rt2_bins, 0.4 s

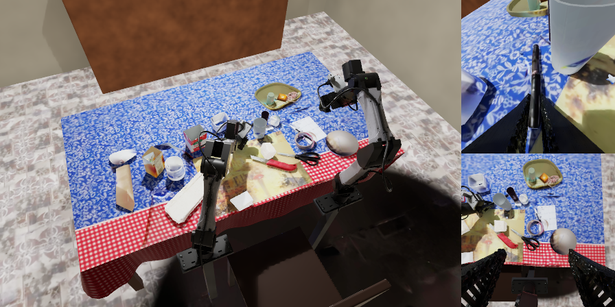R 271 -355 324, 48 1 -88, 0 -100 -1, 94. L 483 -61 19, 52 -58 -63, -82 -54 -17, 17. Camera -420 383 1233, 55 -23 -80, -39 -92 0

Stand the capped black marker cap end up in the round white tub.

0 128 128 128 128 128 128 0 100 172 175 179 127 128 221
